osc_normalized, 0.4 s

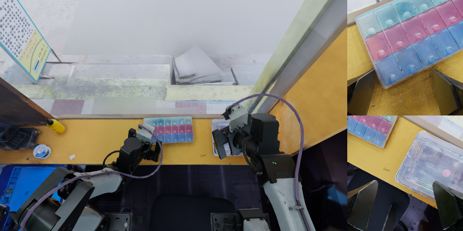R 272 -194 181, 65 34 -68, 46 -89 0, 87. L 310 93 26, 78 -35 -51, -41 -91 0, 87. Camera 33 -19 844, 44 1 -90, 0 -100 -1

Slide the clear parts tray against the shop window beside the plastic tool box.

[0.000, 0.000, 0.000, 0.000, 0.000, 0.000, -1.00, -0.009, -0.295, -0.009, 0.006, 0.002, -0.022, -1.00]
